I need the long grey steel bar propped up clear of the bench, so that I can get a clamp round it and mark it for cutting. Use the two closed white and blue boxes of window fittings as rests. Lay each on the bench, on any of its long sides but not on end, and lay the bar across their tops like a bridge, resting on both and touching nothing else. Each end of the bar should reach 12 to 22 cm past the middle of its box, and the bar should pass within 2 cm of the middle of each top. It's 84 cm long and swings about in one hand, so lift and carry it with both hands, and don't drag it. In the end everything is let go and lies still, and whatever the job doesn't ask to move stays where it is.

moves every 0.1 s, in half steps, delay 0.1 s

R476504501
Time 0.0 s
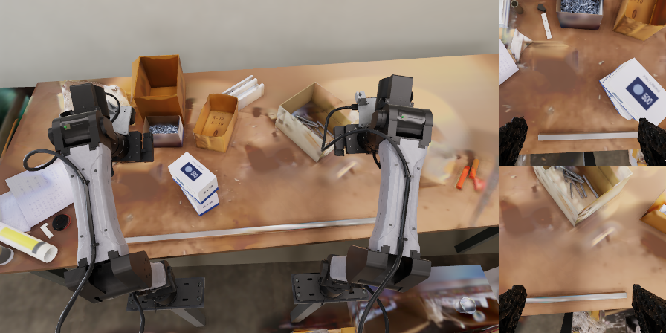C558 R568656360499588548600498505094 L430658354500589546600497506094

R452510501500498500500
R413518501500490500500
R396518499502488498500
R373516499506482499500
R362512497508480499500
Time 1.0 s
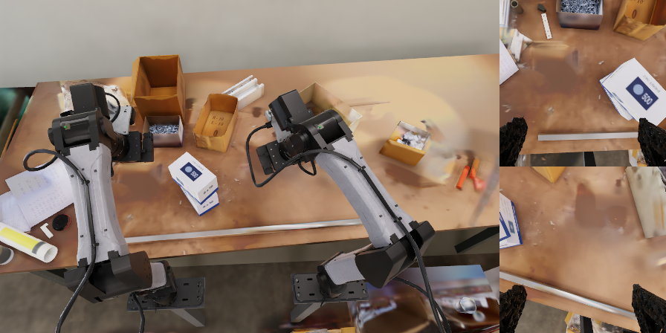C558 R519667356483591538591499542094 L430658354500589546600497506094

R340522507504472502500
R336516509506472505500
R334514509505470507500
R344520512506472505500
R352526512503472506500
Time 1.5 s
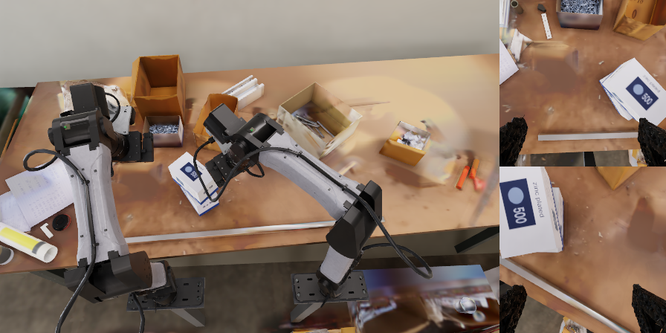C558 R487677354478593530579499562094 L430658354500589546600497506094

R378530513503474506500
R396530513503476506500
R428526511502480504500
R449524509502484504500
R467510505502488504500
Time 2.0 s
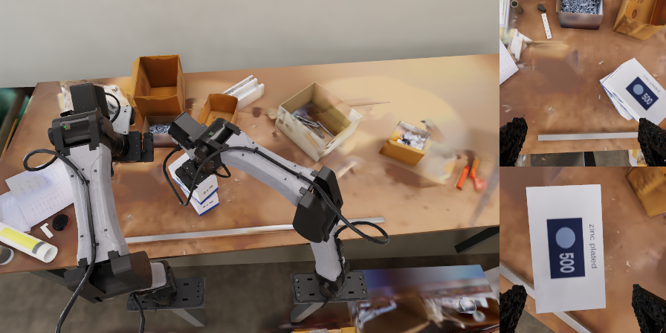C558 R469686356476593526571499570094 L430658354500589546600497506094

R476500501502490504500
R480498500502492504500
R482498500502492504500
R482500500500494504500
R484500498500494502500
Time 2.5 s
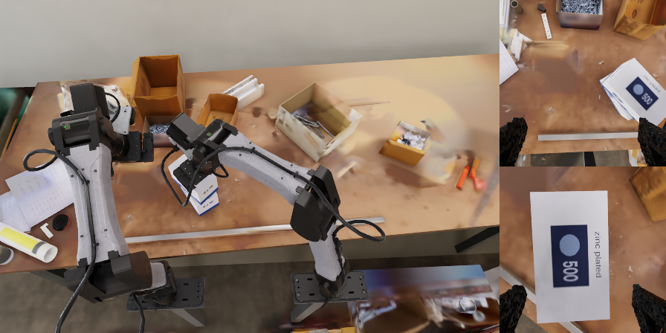C558 R467687357474593526570499572094 L430658354500589546600497506094

R486500499
R488496499
R492494499
R496494500
hold
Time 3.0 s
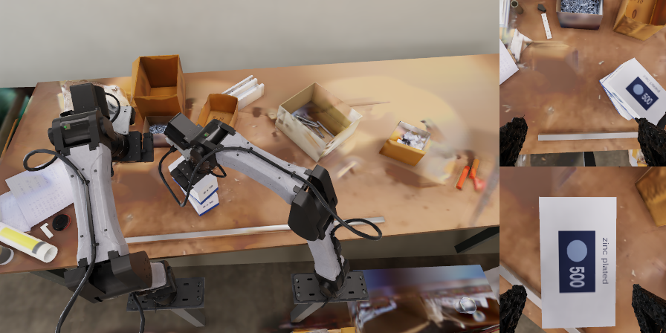C558 R465687357473593525568500574094 L430658354500589546600497506094

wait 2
R491512509502500502500
R480526518503498506500
R476546522
R478568522
R488576517498500496500
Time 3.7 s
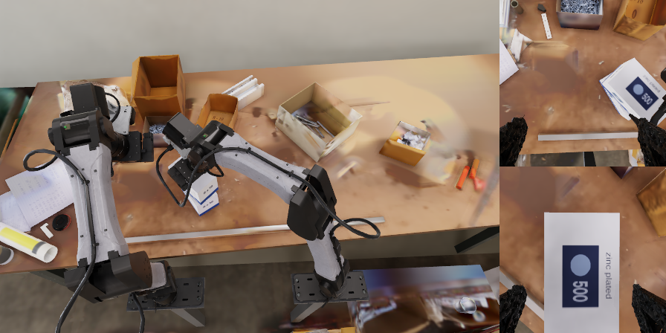C558 R462689359469591527567501574094 L430658354500589546600497506094

R494574515497502494500
R501556510497502494500
R507544507496502496500
R512534503496502496460
R512530501496502496460
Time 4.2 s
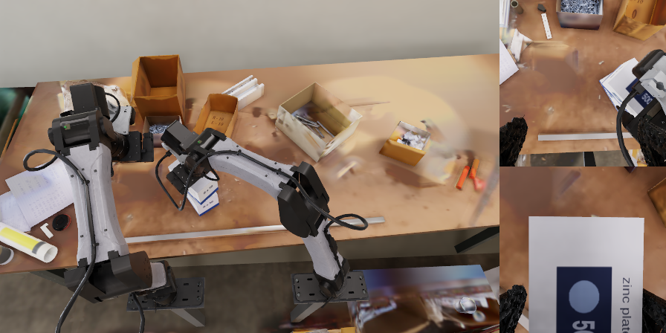C558 R459697361470592527567500574085 L430658354500589546600497506094

R510526499496502496460
R512526499496502496460
R510524499496502496460
R510526499496502496460
R510524499496502496490
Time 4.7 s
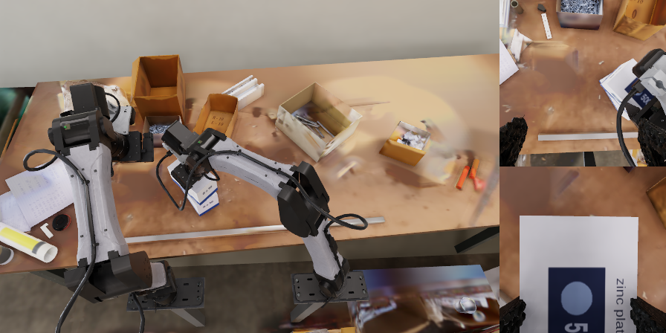C558 R459698361470592527567500574067 L430658354500589546600497506094

R510524497496502496490
R510524497
R510524499496502496490
R510524499496502496490
R510524497496502496490
R510524497496502496490
R510524497496502496490
R517498494495500493490
R523470488493500489490
R541454494495498493490
R559438498498494498490
R593442498502490502490
R625444499504486502490
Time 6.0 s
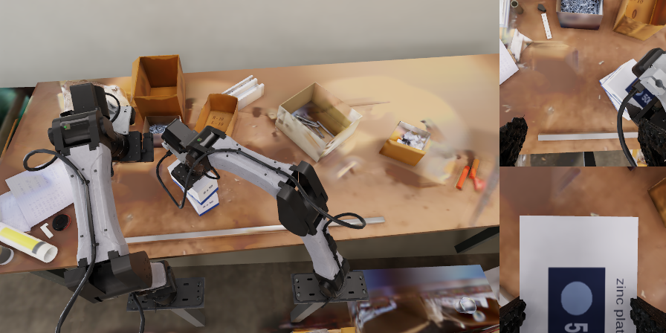C558 R461697361470592524565501576067 L430658354500589546600497506094

R661452497504484502490
R673462500506484503490
R671470500508480505490
R667476498510476505490
R663480497512474503490
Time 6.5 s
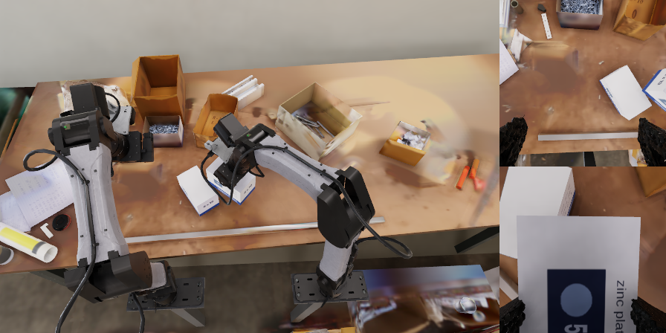C558 R492698361471594518559502581067 L430658354500589546600497506094

R657478497511472507490
R647466496515470512490
R642462493517468514490
R642466489517466512490
R640476485513466511490
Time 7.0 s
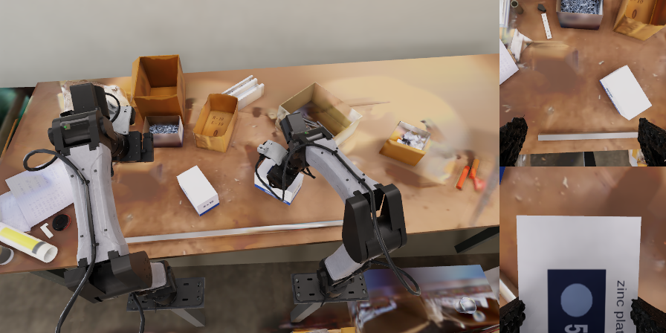C558 R528704363472595515553502585067 L430658354500589546600497506094

R639480483511466509490
R637482480511466509490
R627488479507470509490
R621494483503472510490
R604496491503476510490
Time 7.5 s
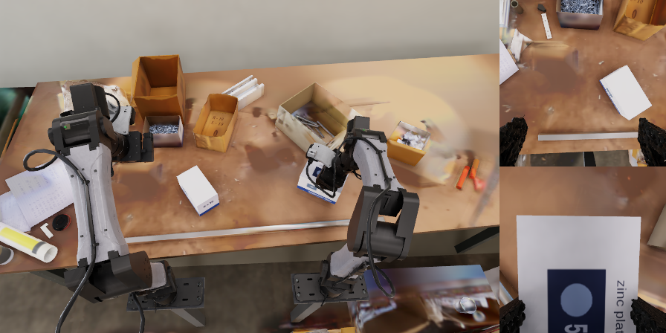C558 R561707363470594516546499589067 L430658354500589546600497506094

R594488504509482509490
R574490508511488509490
R560496506509494509490
R532504503507498511490
R513508507509500509490
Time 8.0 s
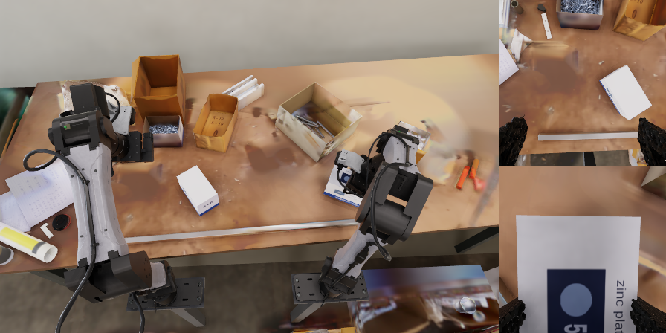C558 R582714363469594513541501591067 L430658354500589546600497506094

R497498506509500509490
R486498499505500513490
R485494492503502512490
R485494492501502512490
R485494492501502512490
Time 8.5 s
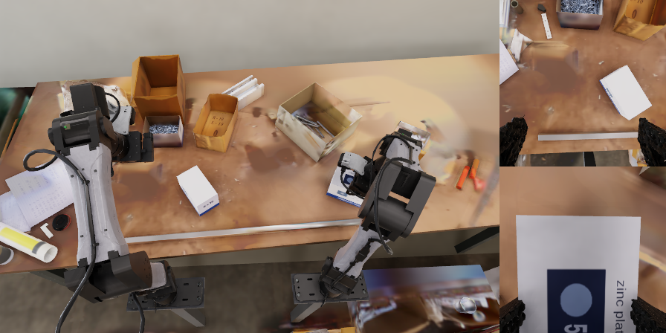C558 R584717364469594515541499591067 L430658354500589546600497506094

R483494492501502510490
R483494492501500510490
R483494492501502512490
R485494494501500510490
R485494494499500510490
R485494494499500508490
R485494494499500508490
R487494495499500508490
R487494495499500508490
R487494495499500508490
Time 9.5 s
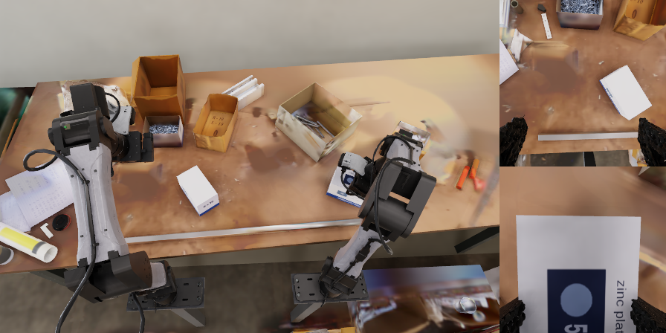C558 R584717364468593516541499591067 L430658354500589546600497506094

R487494495499500508490
R488494495497502506490
R497496494
R503496494
R509498495497502494490
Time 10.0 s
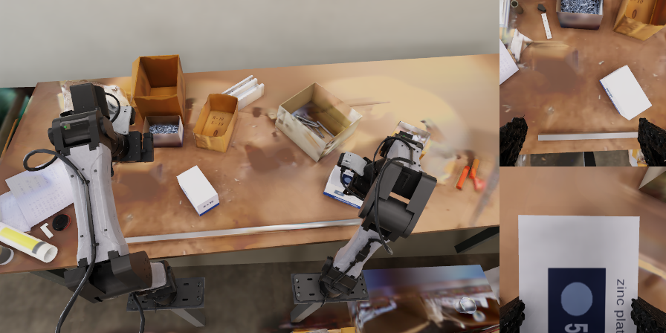C558 R582716364462591517541500591067 L430658354500589546600497506094

R511498495497502494490
R511498495497502494490
R511498495497502494490
R509498495497500494490
R508498497497500494490
R508498497497500494490
R510498497499500494490
R508498499
R508498503
R505496507
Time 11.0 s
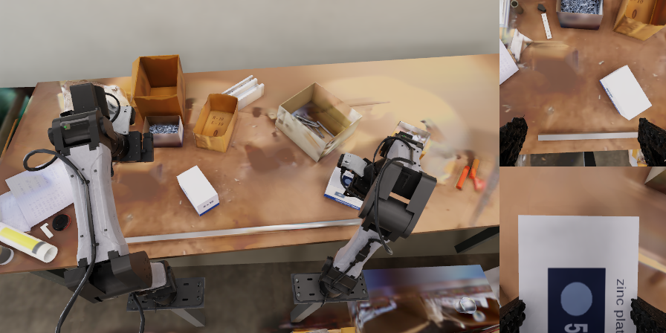C558 R582716362464592514542502591067 L430658354500589546600497506094

R505496509
R503496508
R503496508
R503496508504500498528
R503496508504500498528
R503496508504500498524
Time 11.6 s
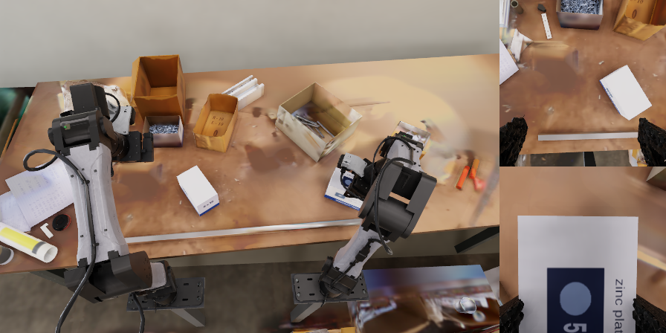C558 R582716362464592514542502591081 L430658354500589546600497506094

R501502506
R500508502
R500508502
R501492488496498504500 L511514493497516506500
R501474476493498505500 L521526488497530510500
R509448473491496505500 L535546476493546513490
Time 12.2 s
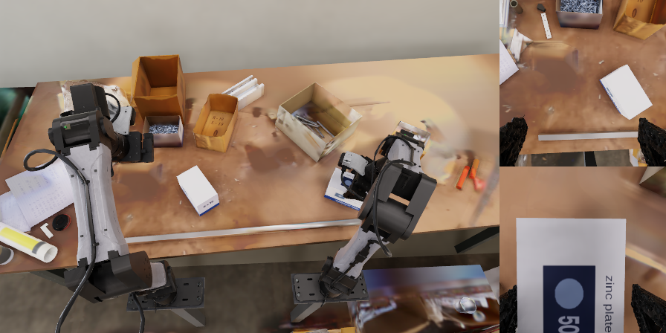C558 R583714363465592515542501591093 L430659354500590544600498503094

R517430470493496505500 L546550469494556517490
R508424461496496500500 L557554460494566519487
R491428449496494496500 L561560458494572519492
R451458432493486487489 L561568456492574521489
R427482430492478477489 L559572456492574521492
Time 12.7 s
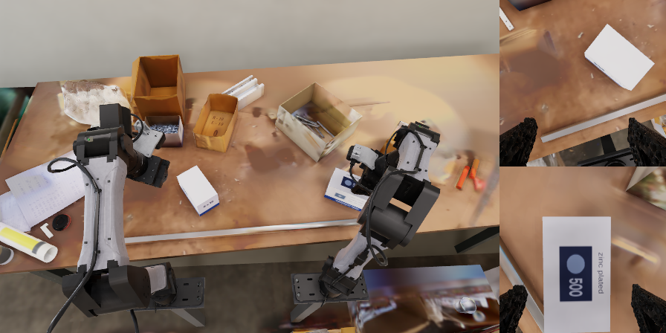C558 R585702360466593517543499590091 L441673346508594533594504467076

R404510421487472474484 L559572458492574521488
R398526419483472474490 L557572458492574521492
R408530424483478472485 L557572460492572519489
R415530429485482470490 L555576460492572519492
R416528435489482469485 L554578462492572519490
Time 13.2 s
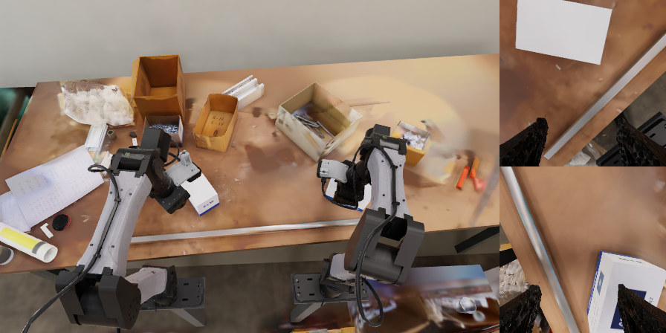C558 R564699347477597509522496597067 L454690337509598518568507427058

R418530441491482469489 L554580464492572517494
R425542450495482471490 L548578467492568515500
R434552461499482472500 L541578470492562515500
R458566475501484476500 L529574477490554515500
R477570492502484478500 L520568480491546513500
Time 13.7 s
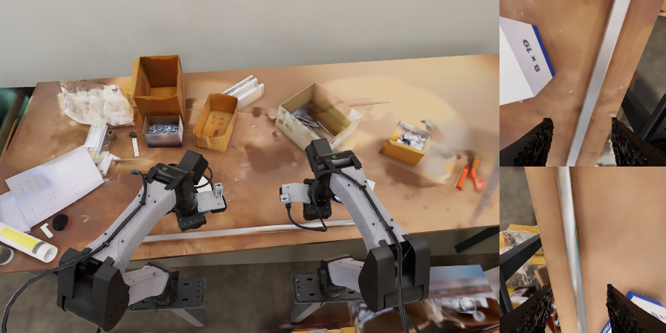C558 R544704334490600501499499600050 L465706330506600506528504404051

R498566500502488482500 L508552485491534511500
R506560501500490484500 L500540484491524509500
R508546503497494486500 L495524487493516507500
R508532505499496488500 L493514487493510505500
R507524507501498490500 L493508487493506505500
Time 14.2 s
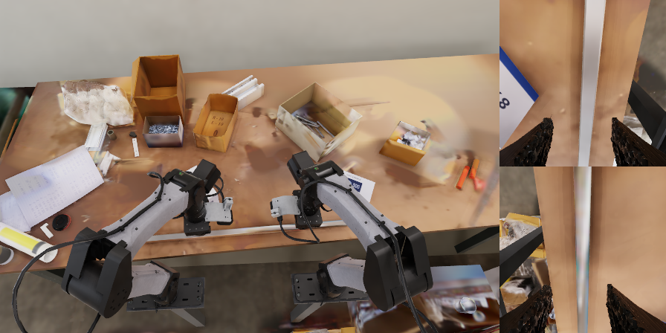C558 R541712332497600499492500600050 L468714328502600502511502401051

R508522505501498492500 L494508485493506505500
R510522503499498492500 L494508485493504505500
R510522501499498492500 L494506485496504504500
R508518501499498494500 L494506485494504503500
R504512502 L493504487496502504500
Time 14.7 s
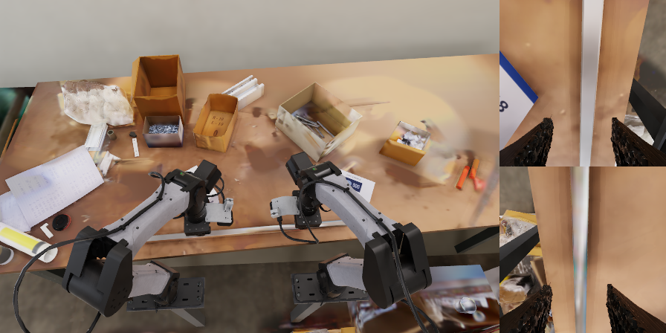C558 R542714332499600500492500600050 L468715328501600501510501400051

R502504502 L495502491
L497500492
L497500492
L497500494
L497500494
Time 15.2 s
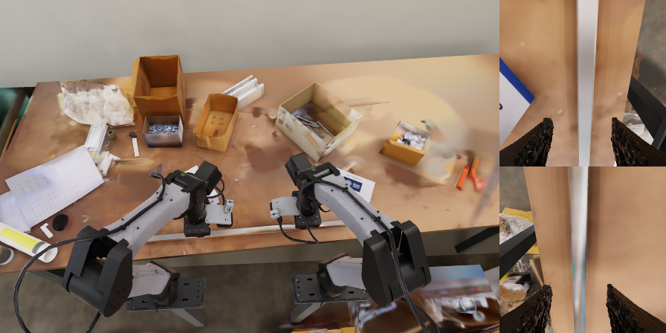C558 R542715333500600500492500600050 L468715327501600500508500400051

L496500496
hold
hold
hold
hold
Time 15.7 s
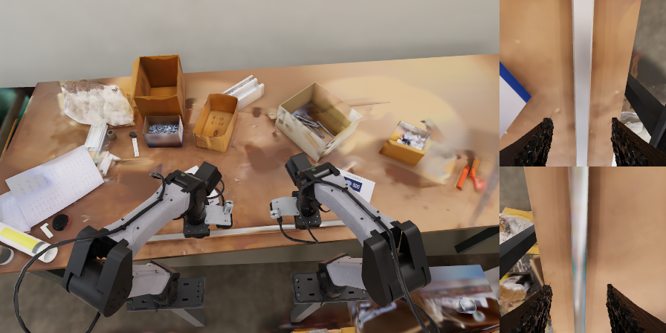C558 R542715333500600500491500600050 L467715327500600499508499400051

hold
R497516506502500500500 L503514508504500498500
R495530513506500503500 L508530515506500497500
R494546515 L508546517507500495500
R492550515 L512552521509500495500
R492544515504500502500 L512546521509500495500
R495538513 L514540522509500495500
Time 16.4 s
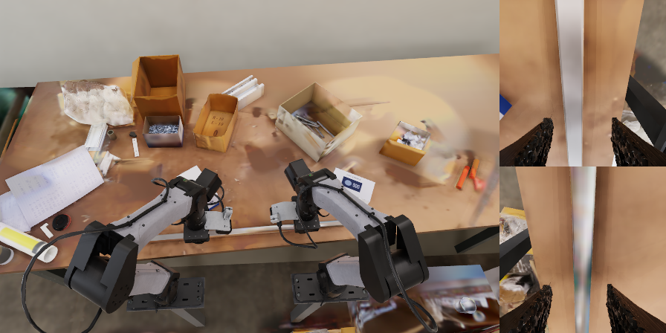C558 R543722332501600499491501600050 L466723324498600497508497400051

R495526510504500502500 L512528521509498495500
R498520504502500500500 L508522519506498497500
R495510506 L508512519506500497500
R495504508 L508506519506500497500
R495502508 L508502517507500495500
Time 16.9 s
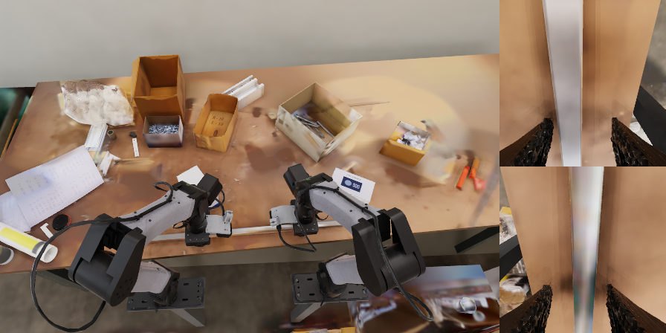C558 R543727332501600499491501600050 L466727324498600496508496400051

R497500506 L508502517506500497500
R497500506 L508502515506500497500
R497500506 L508502515506500497500
R498500504 L507502513506500497500
R498500504 L505502509
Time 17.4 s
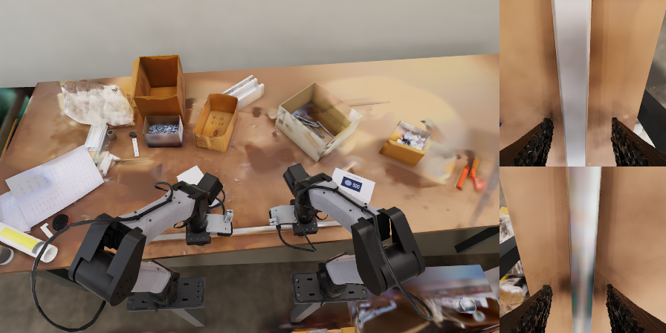C558 R543727332501600499491501600050 L467728325499600498508498400051

L504500504
hold
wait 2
R500504502 L500502502
R500510504 L500504502
R500510502 L500504502
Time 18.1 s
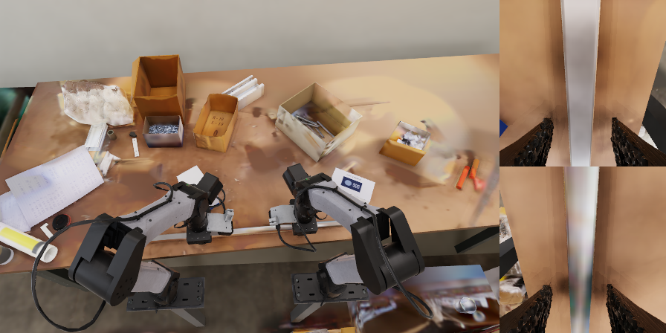C558 R542728332501600499491501600050 L467728326500600500508500400051

R500508500
R502506498
R502504496
R503504494
R503504494
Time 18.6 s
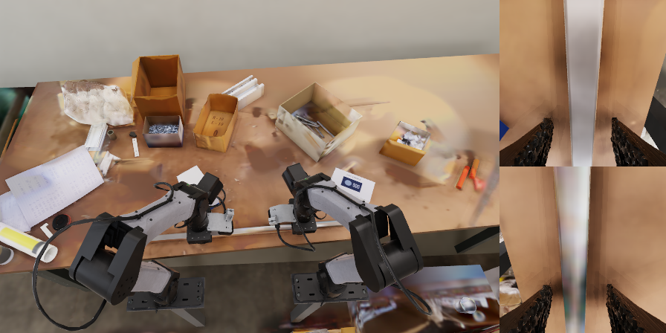C558 R542728333500600500491500600050 L467728327500600500508500400051

R503504494
R502502496
hold
hold
R500500500500500500460 L500500500500500500460
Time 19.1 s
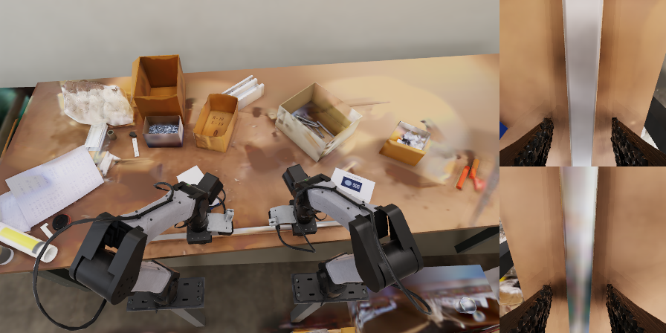C558 R542729333501600499491501600050 L467728327500600500508500400051

R500500500500500500460 L500500500500500500460
R500500500500500500469 L500500500500500500468
R500500500500500500483 L500500500500500500482
R500500500500500500483 L500500500500500500483
R500500500500500500483 L500500500500500500483
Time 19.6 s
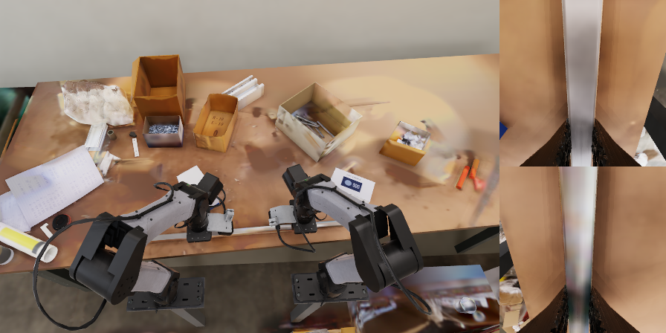C558 R542729333501600499491501600018 L467728327500600500508500400018

R505484490496500500490 L495486491496500502490
R508470481492500497490 L490472481491500505490
R510444477490500497490 L488444479489500505490
R511418475488498495490 L487420474487500507490
R511386487492496497490 L489390487493498505490
R513372495494494497490 L494376495496500504490
R525376527500494500490 L513378530500502502490
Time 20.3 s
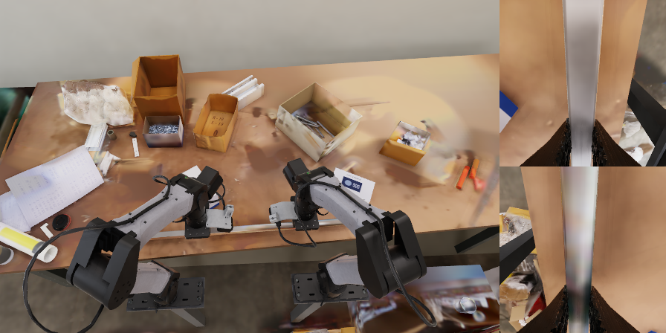C558 R542719332501600496491504600018 L467719326499600497508497400018

R535388552504494502490 L532388560502504498490
R551420572504498502490 L547422587502508498490
R556454578500498500490 L554454596498510498490
R556478578498500502490 L556478594496508498490
R556484580498502502490 L554484594496508498490
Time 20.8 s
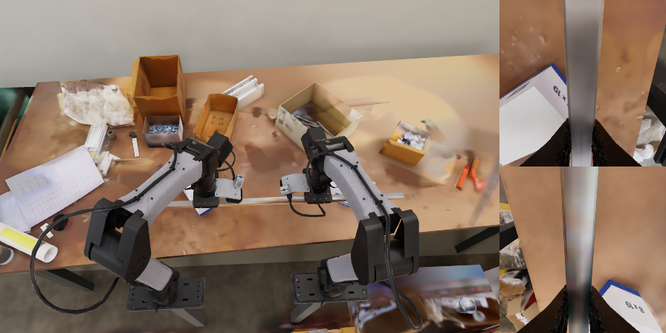C558 R550704346501600500495500600018 L475704344499600501504501400018

R548490579502500502490 L551490588
R544496579506500503490 L547494585502504496490
R532510560 L536508562
R521520546506498503490 L526520543
R511518527504496502490 L514518520
